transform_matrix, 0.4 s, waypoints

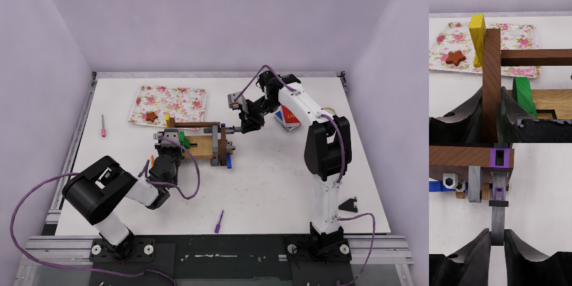R 396 -84 111, -5 67 -74, 100 5 -2, 13. L 351 162 125, 100 2 1, 2 -100 -1, 14. Camera -189 24 952, 53 -1 -85, 0 -100 0
right matrix: -0.023 0.998 -0.053 0.396 0.737 0.053 0.674 -0.084 0.675 -0.023 -0.737 0.111; gripper: 0.013
left matrix: -0.013 0.019 1.000 0.351 -0.012 -1.000 0.019 0.162 1.000 -0.012 0.013 0.125; gripper: 0.014

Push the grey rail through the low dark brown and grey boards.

right matrix: -0.016 0.999 -0.030 0.397 0.766 0.032 0.642 -0.083 0.642 -0.013 -0.766 0.110; gripper: 0.010
left matrix: -0.013 0.020 1.000 0.351 -0.011 -1.000 0.019 0.162 1.000 -0.011 0.013 0.125; gripper: 0.000
